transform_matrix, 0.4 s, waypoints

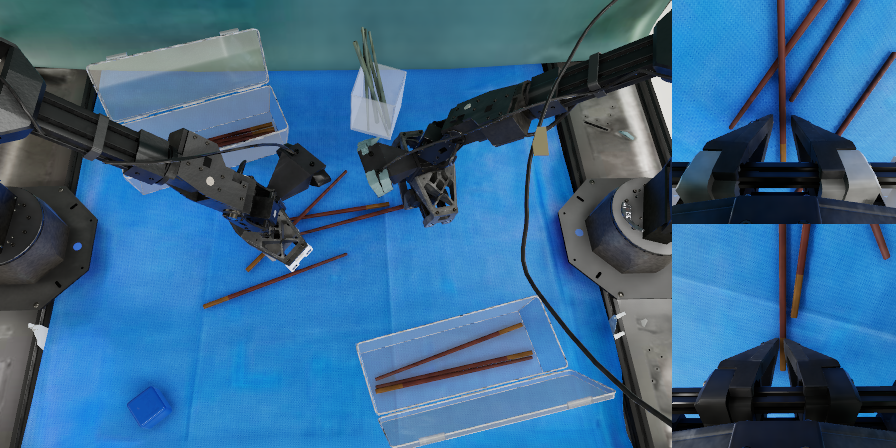R 77 -130 19, -5 22 -97, 96 27 1, 0. L 16 88 13, 14 -12 -98, -69 -72 0, 17. Camera -316 4 798, 42 -2 -91, -2 -100 1
right matrix: -0.265 0.963 -0.049 0.077 0.938 0.270 0.217 -0.130 0.222 0.011 -0.975 0.019; gripper: 0.000
left matrix: 0.710 -0.691 0.137 0.016 -0.679 -0.723 -0.125 0.088 0.185 -0.004 -0.983 0.013; gripper: 0.017

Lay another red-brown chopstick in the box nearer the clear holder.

right matrix: -0.256 0.965 -0.050 0.081 0.944 0.260 0.202 -0.134 0.208 0.004 -0.978 0.015
left matrix: 0.711 -0.690 0.137 0.016 -0.679 -0.724 -0.125 0.088 0.185 -0.004 -0.983 0.013; gripper: 0.000
